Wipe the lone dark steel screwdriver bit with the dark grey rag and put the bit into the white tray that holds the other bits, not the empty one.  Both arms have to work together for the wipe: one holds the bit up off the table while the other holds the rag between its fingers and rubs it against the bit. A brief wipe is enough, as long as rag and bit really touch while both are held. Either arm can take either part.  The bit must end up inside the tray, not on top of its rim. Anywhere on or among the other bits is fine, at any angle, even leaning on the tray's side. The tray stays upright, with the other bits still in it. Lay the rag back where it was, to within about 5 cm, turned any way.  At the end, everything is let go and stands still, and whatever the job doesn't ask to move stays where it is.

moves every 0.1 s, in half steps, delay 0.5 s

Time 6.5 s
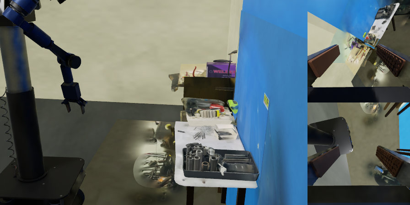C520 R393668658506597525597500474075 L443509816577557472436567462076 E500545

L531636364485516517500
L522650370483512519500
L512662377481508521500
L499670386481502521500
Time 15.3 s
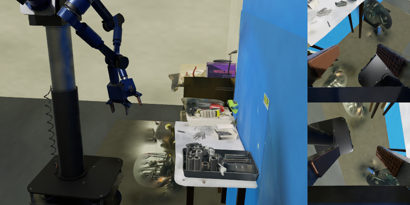C520 R453668656509597525594500466075 L470681715536578449418500442076 E500545

B519505496
B519505496
B518505497
B518504497
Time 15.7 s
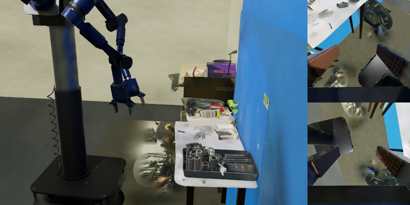C520 R458668655509597524594500465075 L475681715535578449418500443076 E500545

B518504497
B519504496
B519505496
B519505496
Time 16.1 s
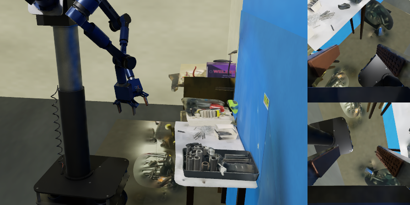C520 R463668655509597524593500464075 L481681714535578449418500443076 E500545

B519505496
B518505497
B518504497
B518504496
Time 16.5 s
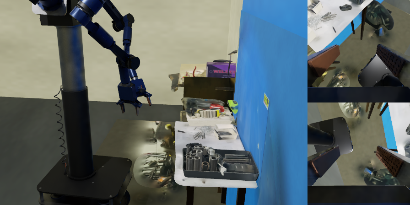C520 R467668654509597524593500464075 L486681713535578448417500444076 E500545

B518504496
B519505496
B519505496
B519505497
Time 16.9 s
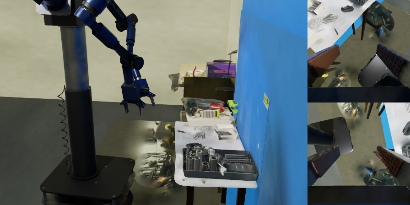C520 R472668654509597524593500463075 L491681713534578448417500444076 E500545

B519505497
B518505497
B518504496
B518504496
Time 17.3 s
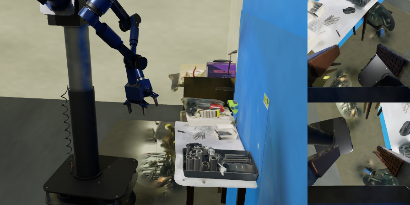C520 R477668653509597524593500462075 L496681712534578448416500445076 E500545

B519504496
B519505497
B519505497
B519505497
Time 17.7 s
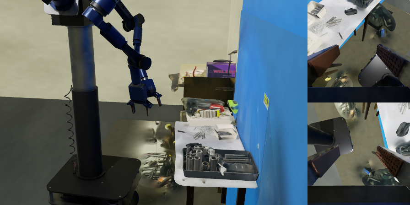C520 R482668653510597524592500462075 L501681711533578448416500446076 E500545

B518505496
B518504496
B518504496
B518504496
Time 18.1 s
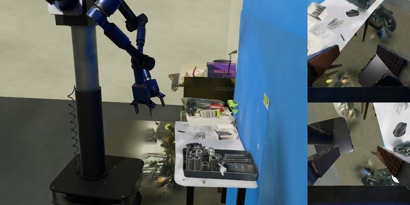C520 R486668652510597524592500461075 L506681711533578447416500446076 E500545

B519505497
B519505497
B519505497
B519505496
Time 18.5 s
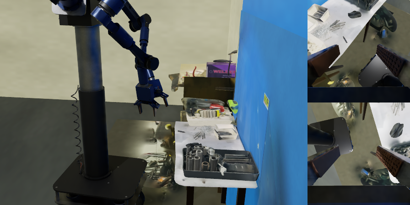C520 R491668651510597524592500460075 L511681710533578447415500447076 E500545

B518505496
B518504496
B518504496
B514503498
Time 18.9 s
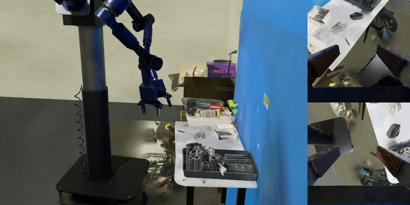C520 R496668651510597524592500460075 L516681709532578447415500447076 E500545

B509503499
hold
hold
hold
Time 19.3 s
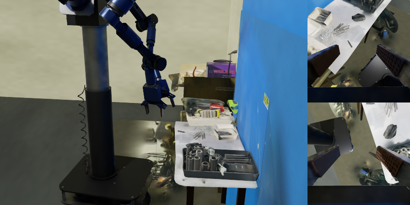C520 R500668650510597524591500459075 L521681708532578447415500448076 E500545

hold
R510504500502502500500 L503502497502496501500
R522506499502506500500 L509504496505494505500
R524506498500506500500 L508504492506494507500
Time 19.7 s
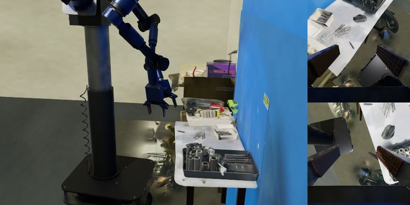C520 R503668650510597524591500459075 L524681708532578447414500448076 E500545

R523506503500504498500 L508504492505492505500
R523508501500506498500 L506506492505494505500
R523508501502506500500 L507506494506494507500
R523508501502506500500 L509506494506492507500
R523508501500506500500 L509506494505494505500
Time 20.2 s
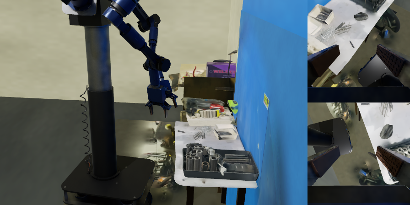C520 R506669649511596524590500457075 L525682708531581450416499446076 E500545

R523508501500506500500 L506504492505494505500
R523508501 L507506494505494505500
R523510501502504500500 L506506492503494505500
R523510503502506500500 L507506494506494507500
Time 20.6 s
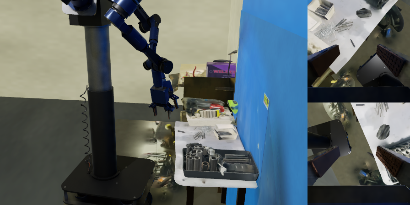C520 R511671649513596524588500453075 L527683707530584455419497441076 E500545

R523510501500506500500 L509506494506494507500
R523510501500506500500 L508506492505494505500
R521510501502506500500 L507508494505494505500
R521510501502506500500 L507508494505494505500
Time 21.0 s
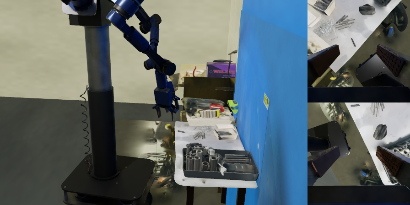C520 R516672649514596523586500449075 L528685706529587460422497437076 E500545

R521510501500506500500 L507508494505494505500
R521510501500506500500 L504506493506492507500
R521512501501506498500 L505508495506492507500
R521512501 L507508494503494505500
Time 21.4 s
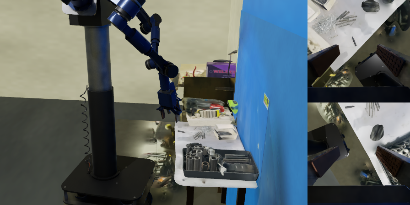C520 R521675649515596523584500445075 L530687705526590466426496433076 E500545

R521512501500504500500 L507508494505494505500
R521512501500508500500 L505508495505494505500
R521514501500506500500 L504506493505494505500
R521514501502504500500 L505508497506494507500
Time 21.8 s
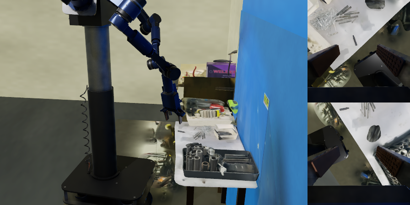C520 R526677649517596523581499441075 L531689704523593471430496429076 E500545

R519514504502506500500 L503508493506494507500
R519514502500506500500 L504508493505492505500
R517514502500506500500 L503508493503494505500
R517516502502506500500 L503508493505494505500
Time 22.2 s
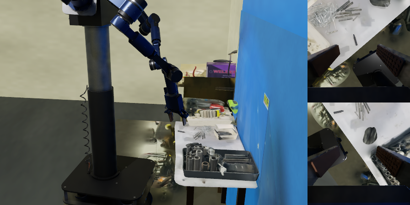C520 R532679648519596523579499438075 L533691704521595476433496426076 E500545

R517516502502504500500 L503508493505492505500
R519520502500506500500 L505514495506494507500
R519518502500506500500 L500510492506492507500
R518520500501504498500 L504512493505494505500
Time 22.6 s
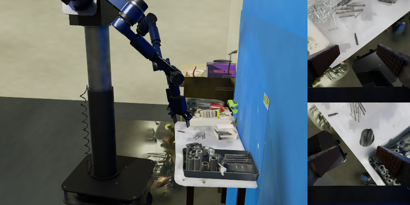C520 R537682649521595522576499435075 L534693703517597481437496422076 E500545

R518520498502506500500 L505514497505494505500
R518522498500506500500 L505514497505494505500
R518522500500506498500 L505514495505494505500
R516522500500504500500 L505514495505494505500
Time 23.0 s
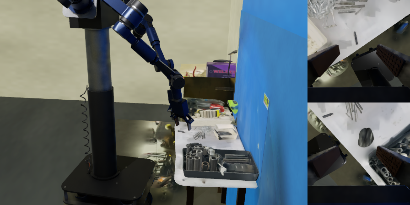C520 R539686649521595522572500431075 L534695702513598486441497419076 E500545

R516524500500504500500 L505514497505494505500
R516524500501506498500 L505514497503494505500
R516524498501506498500 L505514497503494505500
R514522499500506500500 L503512497505494505500
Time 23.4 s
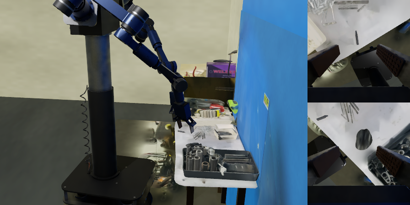C520 R543690649523595522569500428075 L535697702510599491445498416076 E500545

R508514500 L503508497503496503500
R508514500 L503510497503496503500
R510516500502504500500 L502510500505496505500
R508518500 L501510496505498503500
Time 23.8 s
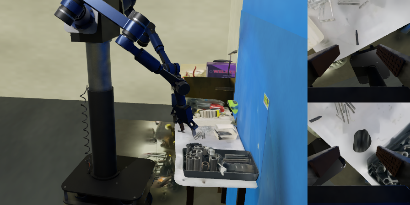C520 R546695649524595522566500425075 L536700701506600495449499414076 E500545

R506516499 L503510495502498501500
R506514499500502500500 L503508497500498502500
R506514499 L502508500500498502500
R504512501 L502506500502498501500
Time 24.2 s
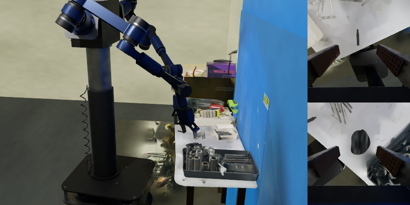C520 R549698649525595521564500423075 L536701701503600498453500412076 E500545

R505512503 L502508500
R504510501 L500506498
R502510500 L501506498
R502508500 L502504500
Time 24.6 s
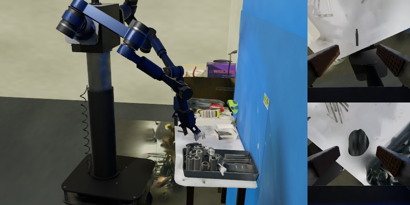C520 R550701648525594521563500422075 L536703701501600500454500411076 E500545

R502508501 L502504500
R502508501 L500504500
R502506501 L502504500
R500504500 L500504500
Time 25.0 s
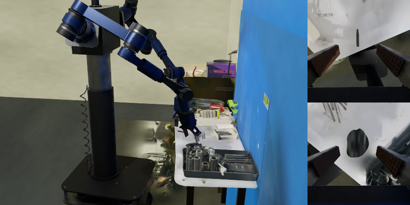C520 R551703648526594521563500422075 L537704701501600501455501411076 E500545

R500506502 L500504500
R500506500
R500506502 L500504500
R500506502 L500504500
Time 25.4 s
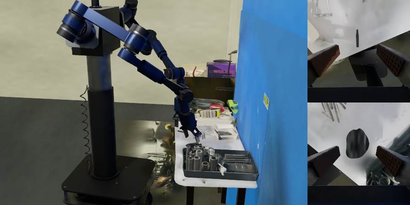C520 R552704648526594521563500422075 L537705701500600501455501411076 E500545

R500506500
R502504500 L502504500
R502504501 L500506500
R502506500 L500506498
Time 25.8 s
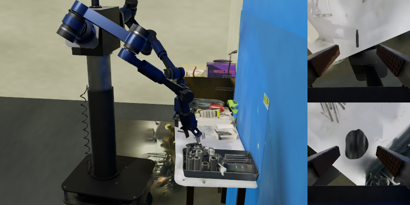C520 R553704648526594521563500422075 L537705701501600501455501411076 E500545

R500506500
R500506500 L500502500
R500504500
hold
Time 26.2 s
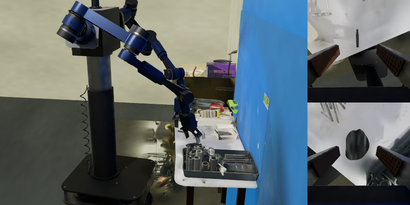C520 R553705649526594521563500422075 L537705701500600501455501411076 E500545

hold
hold
R501508506498504500500 L502506500500500500495
R502514510497504503500 L504510501500500500495
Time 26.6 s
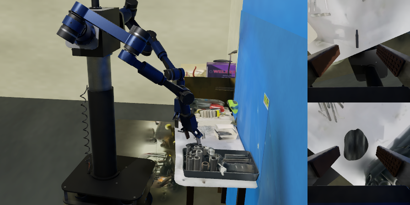C520 R553706648526594521563500422075 L537706700500600501455501411076 E500545

R500508508 L502508501500498500491
R503510505498502500500 L502510500500498500491
R501512504499504502500 L502508500500500500491
R499512506 L502508501500500500491
R501512504499502502500 L500510500500500500491
R499512504 L500508500500500500491
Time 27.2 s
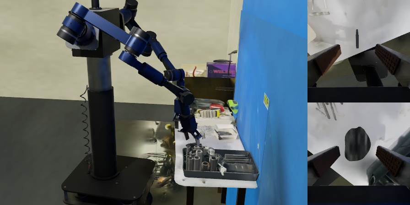C520 R552708649524595519561500421075 L537707701500600501455501411070 E500545

R501510504499502502500 L502508500500500502491
R499508502 L502506500500500502491
R502508501 L502506500500498500493
R500508500498502500500 L500504500
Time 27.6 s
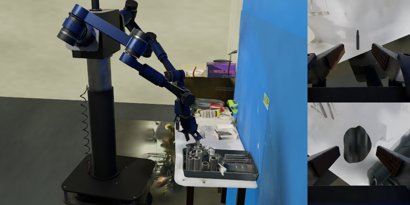C520 R553711650524596517560500420075 L538708701501600500455501411057 E500545

R498508500 L500506500
R500508502499500502500 L500506500
R502508500 L500506500
R499506504 L500504500
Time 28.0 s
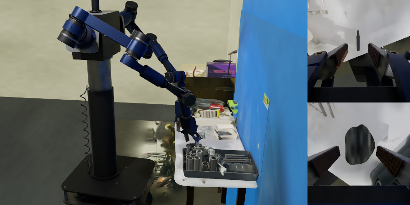C520 R553712651522596517559500419075 L538710701500600500456500410044 E500545

R498506500 L500504500
R498506500 L500506500
R501506498 L501508498
R500506500 L500506500
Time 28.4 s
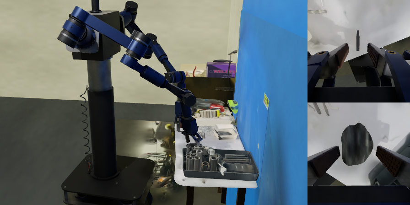C520 R553714650522596515558499419075 L538711701500600500456500410043 E500545

R500506500 L500504500
R500504500 L500504498
R500504500 L500506500
R500508498 L502508500
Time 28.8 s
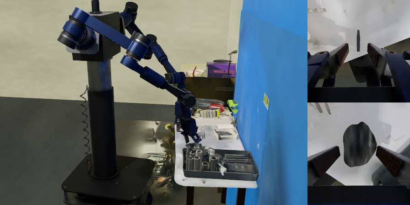C520 R553715651521596515558500419075 L538711701500600500456500410043 E500545

R500506500 L500506500
R498506500 L500504500
R498502500500502500495 L500502500500500500495
R500500500500502500495 L500502500500500500495
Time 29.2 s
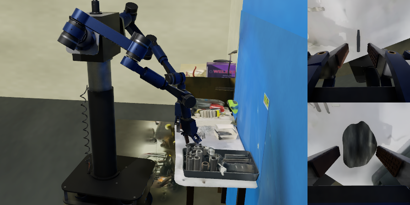C520 R553716651521596515558500419075 L538712701500600501456501410043 E500545

R500502500500500500491 L500502498500500500491
R500502500500500500491 L500502500500500500491
R500500500500500500491 L500502500500500500491
R500502500500500500491 L500500500500500500491
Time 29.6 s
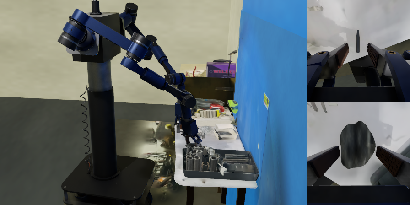C520 R553716651522596515558500418075 L538713701500600500456500410042 E500545

R500502500500500500495 L500500500500500500491
R500500500500500500495 L502502500500500500491
R500500500500500500495 L500502500500500500491
R500502500500500500506 L500500500500500500492
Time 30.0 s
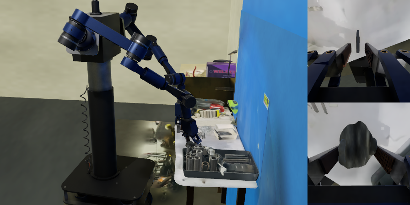C520 R553716651522596515557500418067 L538713701500600500456500410030 E500545

L500500500500500500493
L500502500500500500495
L500502500500500500495
L500500500500500500495
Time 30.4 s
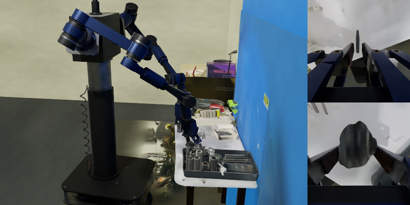C520 R553716651522596515557500418066 L538713701500600500456500410017 E500545

L500500500500500500495
L500502500500500500495
L500502500500500500506
hold
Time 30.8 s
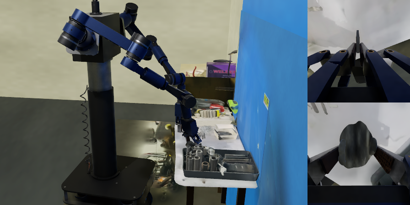C520 R553716651522596515557500418066 L538713701500600500456500410008 E500545

hold
hold
R500490500 L501490498
R498482500 L503480495
R498478499501496498500 L507478488496510499500
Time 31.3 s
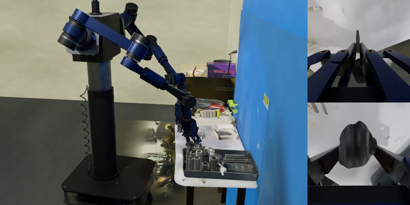C520 R553716651522596515557500418066 L538713701500600500456500410007 E500545

R497476503503492497500 L509478486495518497500
R496478501503490497500 L511480487492522494500
R494478501505490495500 L516482490490528494500
R492478502505488495500 L516484488490528494500
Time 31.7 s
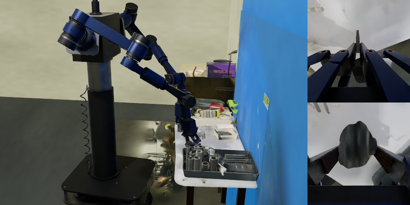C520 R553715651521596515557500418066 L538712701500600500456500410007 E500545

R490480500505488497500 L515484484492526494500
R490480502505488497500 L515486484492526494500
R490480502505488495500 L512486481490528494500
R489480505505490495500 L512486483491528496500
